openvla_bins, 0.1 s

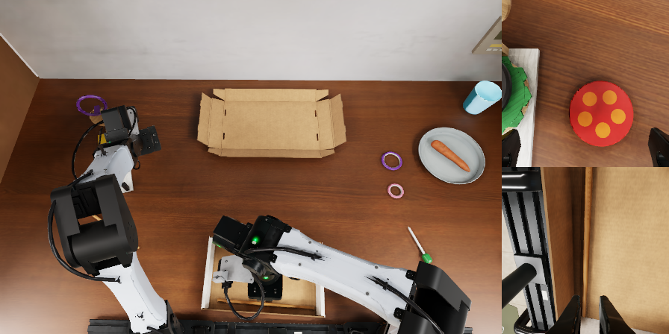R 29 263 711, 0 64 77, 6 -77 64, 14. L -325 -76 939, -16 -19 97, 96 -26 11, 83. Camera 868, -1 -42 -91

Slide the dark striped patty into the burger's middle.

128 128 128 128 128 128 35 118 131 127 128 128 127 227
